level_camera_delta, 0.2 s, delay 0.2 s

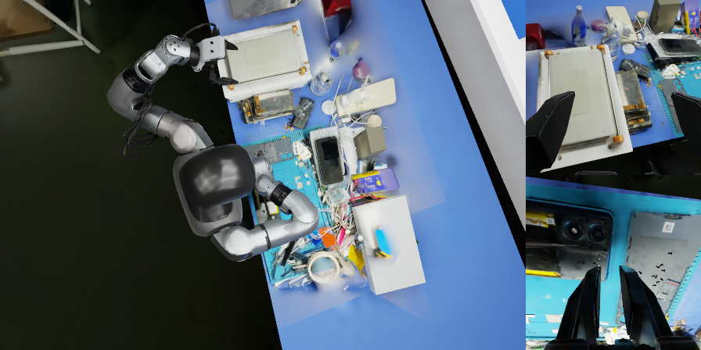R -16 1185 68, 0 100 -1, -29 1 96, 14. L -84 952 327, 82 57 -1, 0 -3 -100, 82. Camera 1225, -1 100 5, 100 1 0

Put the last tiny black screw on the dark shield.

R477505559499503500499 L500500500
